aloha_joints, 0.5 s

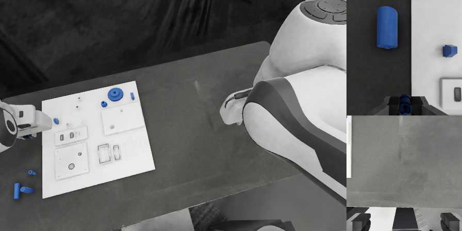R joints 1 -37 -1 -158 -1 119 46, 325 -249 316, -4 -1 -100, -1 -100 1, 78. L joints 19 33 -3 -117 4 152 60, 574 409 71, 2 1 -100, -4 -100 -1, 12. Camera 167 8 790, 41 -12 -90, -30 -95 -1
[0.329, 0.584, -0.057, -2.044, 0.064, 2.647, 1.055, 0.15, 0.012, -0.652, -0.009, -2.763, -0.014, 2.074, 0.803, 0.99]

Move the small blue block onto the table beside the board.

[0.420, 0.665, -0.047, -1.957, 0.060, 2.617, 1.170, 0.09, 0.012, -0.652, -0.009, -2.763, -0.014, 2.074, 0.803, 1.00]
